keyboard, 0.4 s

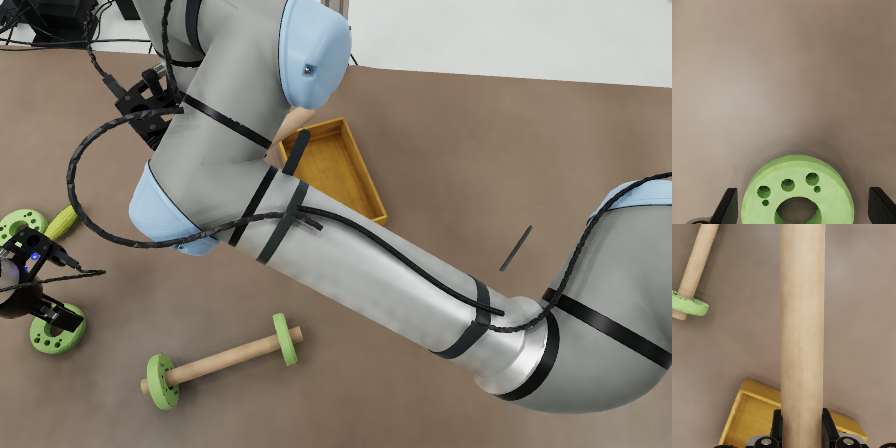R -119 525 319, 0 100 0, -67 0 74, 27. L -462 792 161, 0 100 0, 88 0 -47, 87. Camera 834, 4 92 39, 100 -4 0

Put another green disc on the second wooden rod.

R> x19 L> a3 f19 s6
